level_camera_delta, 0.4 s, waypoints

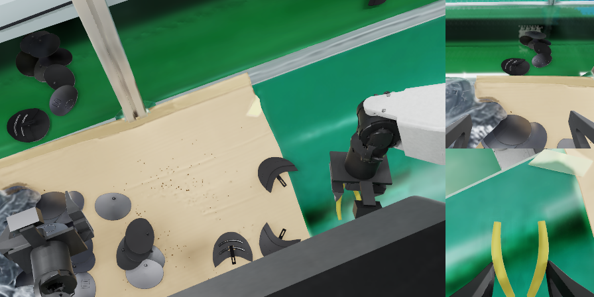R 242 949 241, -2 94 -34, -100 0 5, 47. L -303 846 192, -35 37 86, 93 1 38, 89. Camera 989, 0 94 33, 100 0 0

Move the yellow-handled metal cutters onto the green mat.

R499513502500499501455 L500500500500500500501
